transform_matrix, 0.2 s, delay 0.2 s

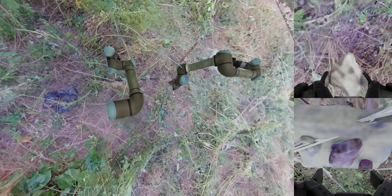R -41 -932 311, 71 29 -64, -37 93 0, 87. L 542 234 211, 21 -30 -93, 96 26 13, 65. Camera 64 443 1243, -3 -26 -97, -48 -84 24
right matrix: -0.598 -0.373 0.709 -0.041 -0.239 0.928 0.286 -0.932 -0.765 0.001 -0.644 0.311; gripper: 0.087
left matrix: -0.206 0.957 0.206 0.542 0.918 0.262 -0.298 0.234 -0.340 0.128 -0.932 0.211; gripper: 0.065

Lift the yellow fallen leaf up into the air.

right matrix: -0.597 -0.372 0.710 -0.041 -0.237 0.928 0.287 -0.932 -0.766 0.003 -0.643 0.311; gripper: 0.088
left matrix: -0.147 0.972 0.182 0.553 0.905 0.207 -0.372 0.130 -0.400 0.110 -0.910 0.240; gripper: 0.048
